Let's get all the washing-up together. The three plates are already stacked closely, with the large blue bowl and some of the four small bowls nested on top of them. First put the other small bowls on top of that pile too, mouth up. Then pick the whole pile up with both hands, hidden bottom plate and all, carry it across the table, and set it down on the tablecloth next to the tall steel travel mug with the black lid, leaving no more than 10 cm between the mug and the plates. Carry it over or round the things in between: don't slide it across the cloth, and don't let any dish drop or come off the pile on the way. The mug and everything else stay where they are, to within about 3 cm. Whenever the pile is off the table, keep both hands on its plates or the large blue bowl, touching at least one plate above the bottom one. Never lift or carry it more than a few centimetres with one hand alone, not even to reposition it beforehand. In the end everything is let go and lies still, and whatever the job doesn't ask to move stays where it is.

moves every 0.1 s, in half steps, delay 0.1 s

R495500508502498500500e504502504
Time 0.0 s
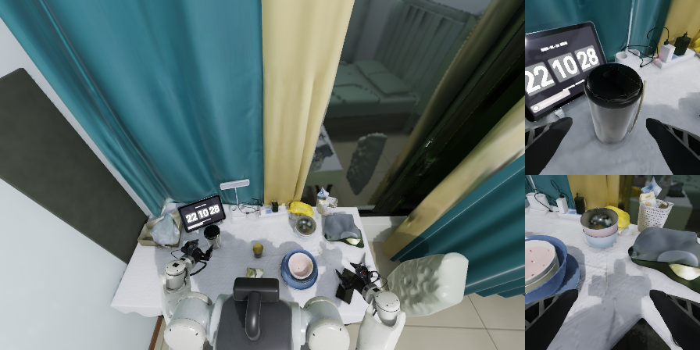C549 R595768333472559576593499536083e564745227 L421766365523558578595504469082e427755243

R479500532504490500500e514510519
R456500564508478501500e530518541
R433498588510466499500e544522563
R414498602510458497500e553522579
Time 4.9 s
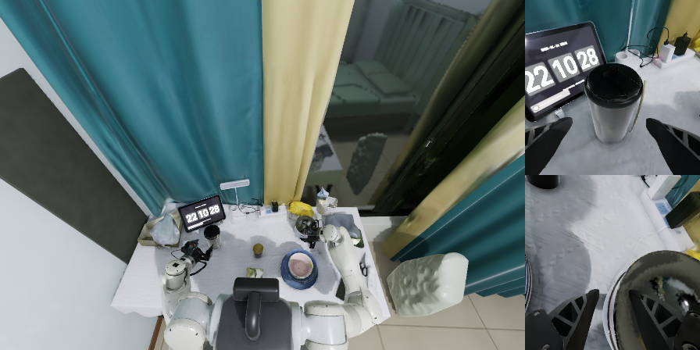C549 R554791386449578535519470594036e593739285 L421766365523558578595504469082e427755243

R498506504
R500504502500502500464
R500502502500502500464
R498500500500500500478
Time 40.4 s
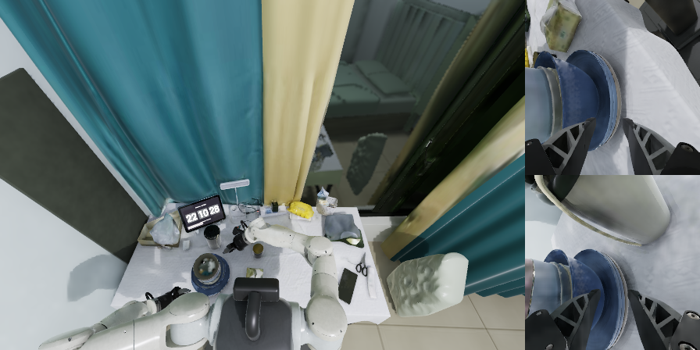C549 R446785358425563480546571554034e557719333 L406785311550574545451567444030e380666249

hold
hold
hold
hold
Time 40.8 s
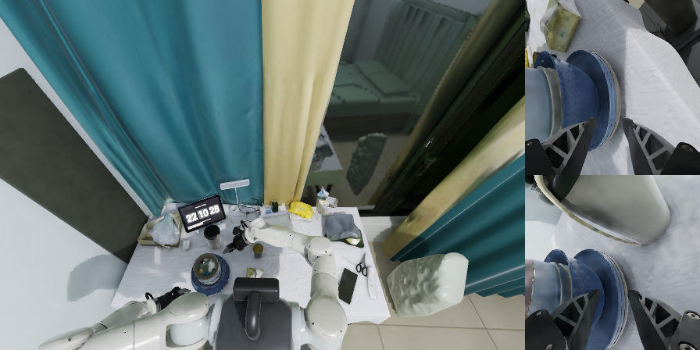C549 R446785358425563480546571554034e557719333 L406785310550574545451567444030e380666249

hold
hold
hold
hold
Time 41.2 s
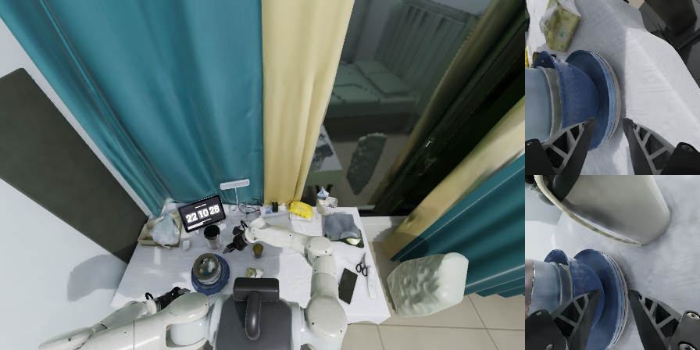C549 R446785358425563480546571554034e557719333 L406785310550574545451567444030e380666249

done
